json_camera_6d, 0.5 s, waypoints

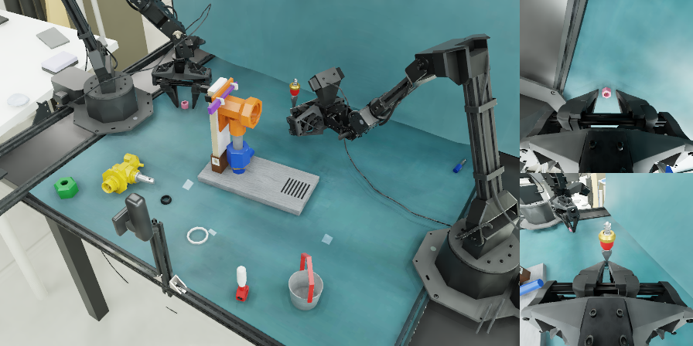R 90 -161 1230, -58 -31 76, 80 -41 44, 6. L -203 -193 1340, 0 73 68, 99 7 -7, 37. Camera 796, 0 -73 -69
{"right": {"position": [0.090, -0.161, 1.230], "rotation": [-0.175, -0.856, -0.486, 0.798, -0.412, 0.439], "gripper": 0.006}, "left": {"position": [-0.203, -0.193, 1.340], "rotation": [0.102, -0.677, 0.729, 0.995, 0.070, -0.075], "gripper": 0.037}}

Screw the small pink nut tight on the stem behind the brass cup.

{"right": {"position": [0.090, -0.160, 1.230], "rotation": [-0.176, -0.857, -0.484, 0.798, -0.412, 0.439], "gripper": 0.000}, "left": {"position": [-0.204, -0.193, 1.341], "rotation": [0.099, -0.677, 0.729, 0.995, 0.068, -0.071], "gripper": 0.030}}
